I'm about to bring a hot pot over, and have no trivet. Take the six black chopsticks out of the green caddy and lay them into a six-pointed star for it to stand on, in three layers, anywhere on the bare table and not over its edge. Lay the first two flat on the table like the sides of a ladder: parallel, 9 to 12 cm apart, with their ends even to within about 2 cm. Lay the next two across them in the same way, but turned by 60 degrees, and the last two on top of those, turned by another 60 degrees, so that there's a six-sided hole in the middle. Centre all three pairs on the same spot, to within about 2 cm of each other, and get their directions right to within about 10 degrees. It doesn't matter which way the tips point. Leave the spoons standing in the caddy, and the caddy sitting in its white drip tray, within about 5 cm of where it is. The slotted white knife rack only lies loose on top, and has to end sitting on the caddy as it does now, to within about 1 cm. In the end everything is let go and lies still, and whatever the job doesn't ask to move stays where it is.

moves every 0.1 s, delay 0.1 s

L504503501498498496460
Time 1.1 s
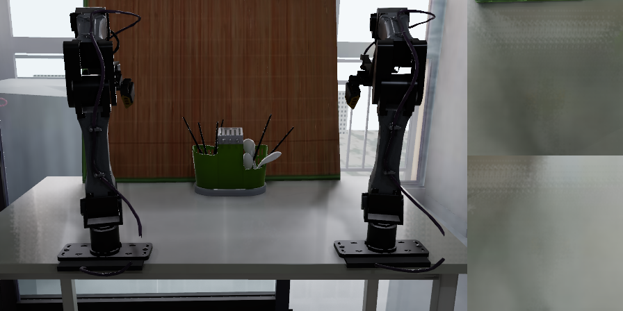C515 R594550556498590544600502500093 L416549558500588548600499501093

L508506502496496493460
L515511503493493486460
L522514504490491481474
L528515503488490477484
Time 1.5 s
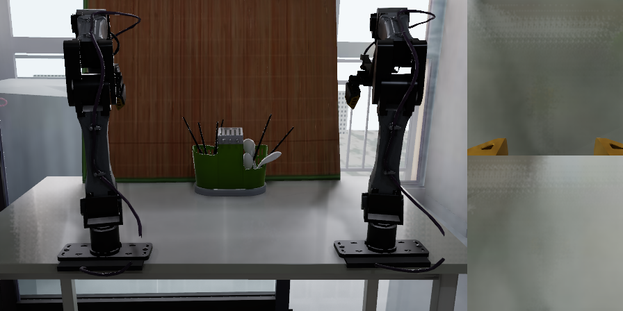C515 R594550556498590544600502500093 L417552559504590543599493507031

L532513502488489475500
L533510501488488474500
L534508500487488474500
L535508500486488474500
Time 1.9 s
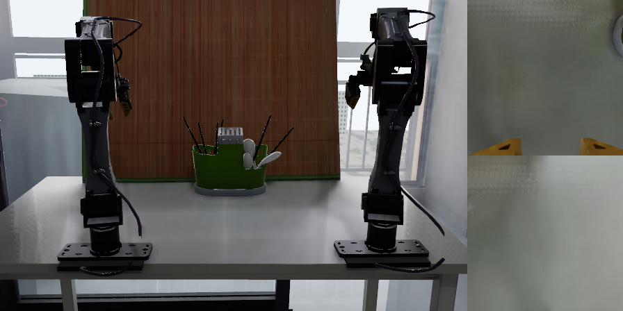C515 R594550556498590544600502500093 L424557561518592534595474520028

L535507501486488473500
L535505501485488473500
L535504500484488473500
L536503501484488473500
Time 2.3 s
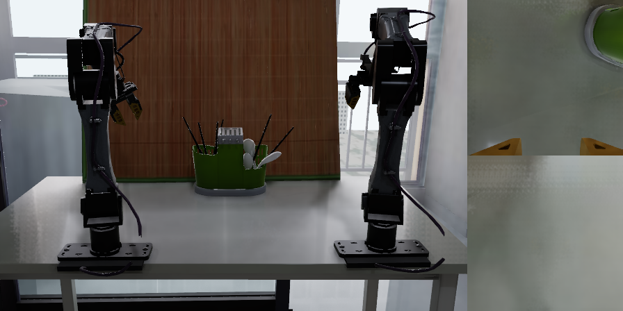C515 R594550556498590544600502500093 L432561564535590526584458534028

L536502500483488473500
L535500500483488473500
L535500500482488473500
L534500501481489473500
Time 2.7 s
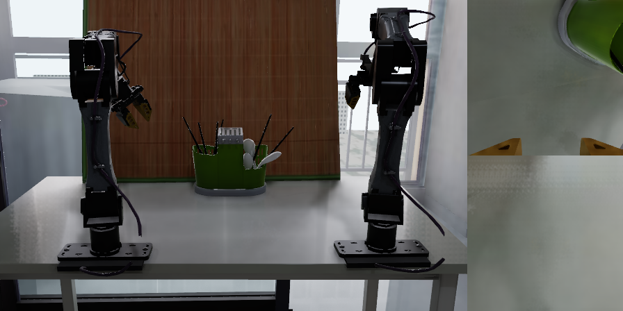C515 R594550556498590544600502500093 L439563566550584520569447549028

L534500501480489473500
L533500501479489473500
L533498501479490473500
L532497502479490473500
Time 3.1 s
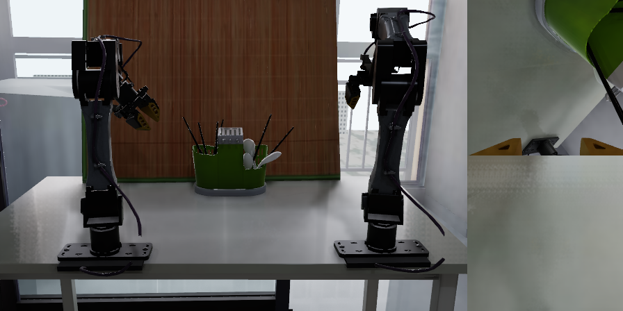C515 R594550556498590544600502500093 L446564568565574514551443564028

L531497503479490473500
L530497504479490472500
L530496505479490472500
L530495507479491472500
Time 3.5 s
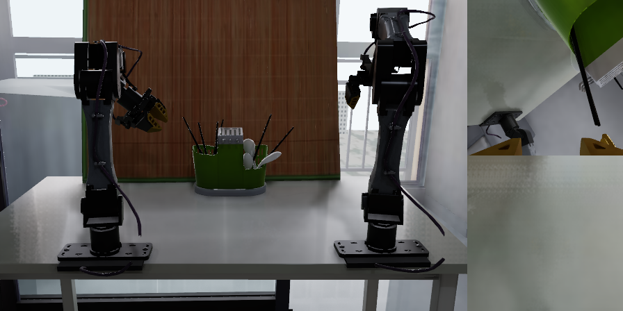C515 R594550556498590544600502500093 L453564570578561510532446578028

L530494508479492472500
L529496506483494477500
L526497504486495482500
L523497502490497486500
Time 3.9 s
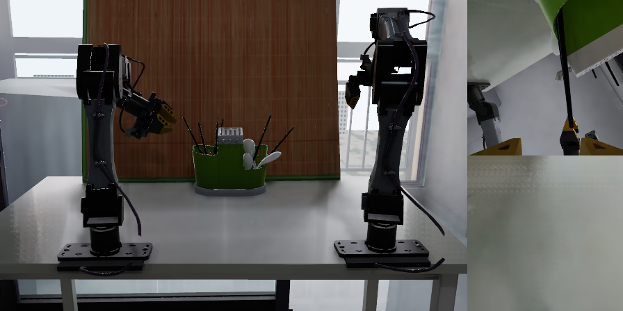C515 R594550556498590544600502500093 L459565572587549508519453586028

L519495502492497488500
L517495501493498490500
L516494500494499491500
L516493498495499491500
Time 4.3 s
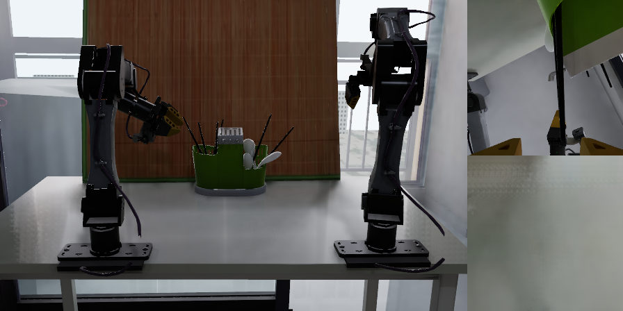C515 R594550556498590544600502500093 L464566574589544507514457589028

L515494497495499491500
L512494496495499492500
L509489496497500492500
L507487495499501493500
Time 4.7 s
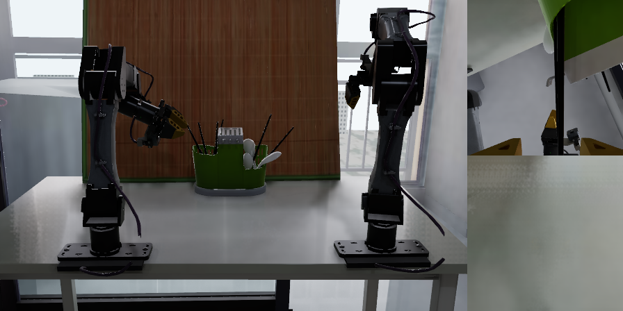C515 R594550556498590544600502500093 L466568575590543507512460591028

L507487494499501493500
L506488493498501494500
L506488493498501494500
L506490493499501495500
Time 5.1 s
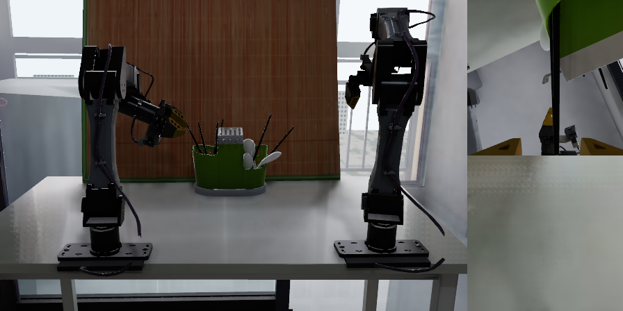C515 R594550556498590544600502500093 L467567575591540507511460591028

L504492494499501496500
L502494496
L501497498
hold
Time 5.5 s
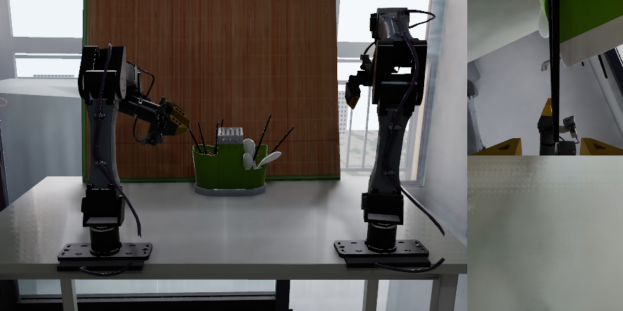C515 R594550556498590544600502500093 L468565574593537506510460591028

hold
hold
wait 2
L508502500
L515504502
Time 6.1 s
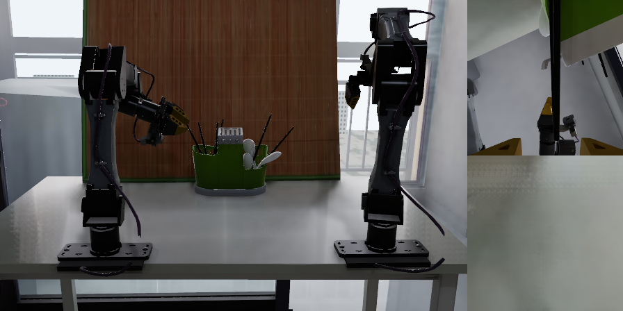C515 R594550556498590544600502500093 L468565573593537506510461592028

L518506504502500501500
L516507509503499501500
L511507512504498501500
L508506513505497501500
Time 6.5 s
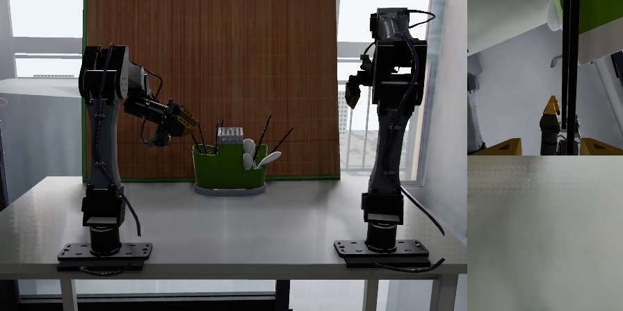C515 R594550556498590544600502500093 L475566572593536503511463592028

L507506512505498502500
L507505511505498502500
L507505511505498502500
L506506511505498503500
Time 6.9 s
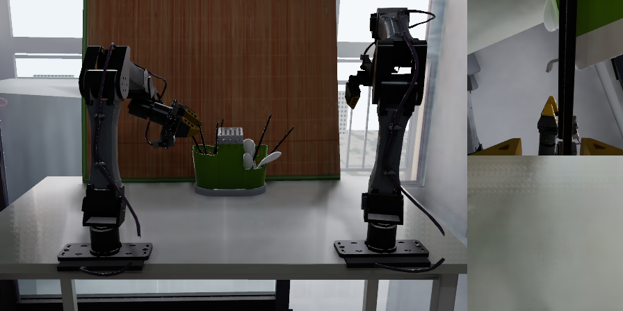C515 R594550556498590544600502500093 L478567572594535503511463592028

L503505511505498503500
L501505511505498503500
L499505510505498503500
L498506509505498503500
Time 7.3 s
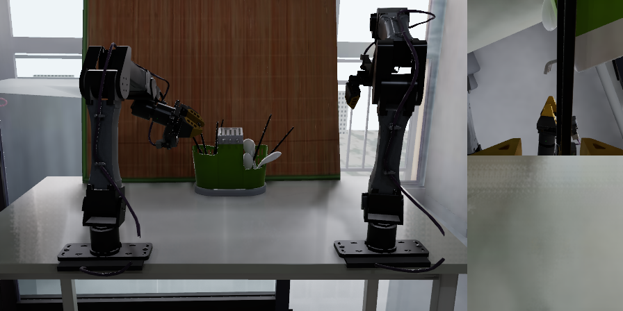C515 R594550556498590544600502500093 L479567573594535503511463592028

L498506509505498503500
L498506509505498503500
L498504507504498503500
L499503505503499502500
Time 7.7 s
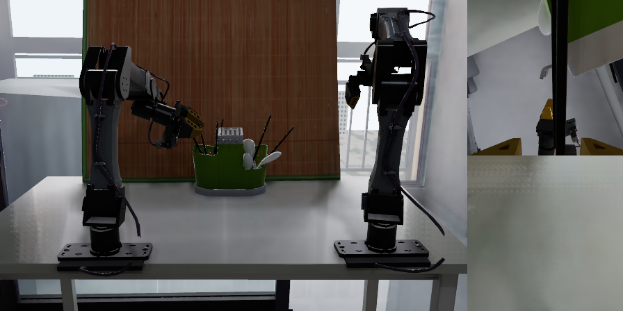C515 R594550556498590544600502500093 L479568574593536505510460591028

L499502503
hold
hold
hold
